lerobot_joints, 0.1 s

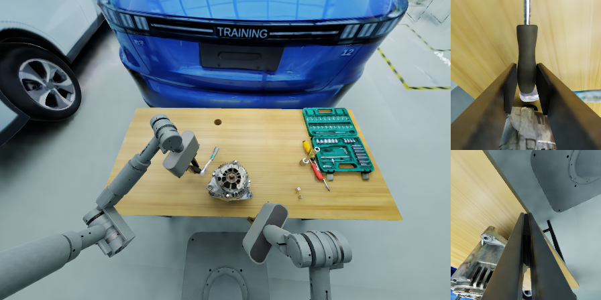R joints 107 -114 -111 -125 -24 101 128, 328 -95 86, 19 11 -98, -82 57 -9, 0. L joints -143 -94 136 -104 -20 116 -121, 540 143 67, -6 -12 -99, 92 -40 -1, 25. Base. Head 0 63. Camera 305 0 710, 45 1 -89, 1 -100 0
{"right_j1.pos": 107.2, "right_j2.pos": -114.3, "right_j3.pos": -110.6, "right_j4.pos": -124.7, "right_j5.pos": -24.5, "right_j6.pos": 101.2, "right_j7.pos": 128.0, "right_grip.pos": 0, "left_j1.pos": -142.8, "left_j2.pos": -94.3, "left_j3.pos": 135.9, "left_j4.pos": -104.1, "left_j5.pos": -19.5, "left_j6.pos": 116.2, "left_j7.pos": -121.1, "left_grip.pos": 28, "forward.pos": 0.0, "left.pos": 0.0, "turn_left.pos": 0.0, "pan.pos": 0.0, "tilt.pos": 62.9}

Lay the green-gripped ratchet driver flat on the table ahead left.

{"right_j1.pos": 107.2, "right_j2.pos": -114.3, "right_j3.pos": -110.6, "right_j4.pos": -124.7, "right_j5.pos": -24.5, "right_j6.pos": 101.2, "right_j7.pos": 128.0, "right_grip.pos": 0, "left_j1.pos": -143.1, "left_j2.pos": -94.3, "left_j3.pos": 135.6, "left_j4.pos": -103.5, "left_j5.pos": -20.0, "left_j6.pos": 115.5, "left_j7.pos": -120.7, "left_grip.pos": 0, "forward.pos": -0.1, "left.pos": -0.1, "turn_left.pos": 0.0, "pan.pos": 0.0, "tilt.pos": 62.8}
